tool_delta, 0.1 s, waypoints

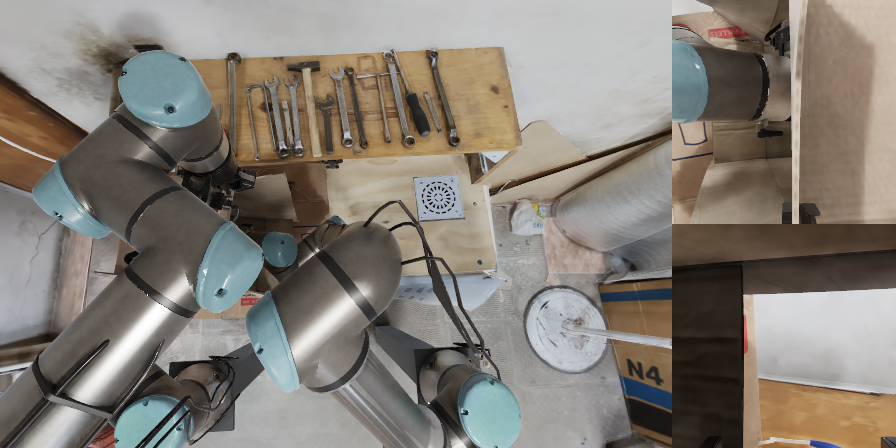R -392 840 143, -90 42 13, -42 -91 3, 87. L -209 583 204, -14 99 1, -98 -14 12, 4. Camera 1024, 0 97 22, 100 0 0

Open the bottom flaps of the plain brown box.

R506485583516503498499 L499500500500500500496
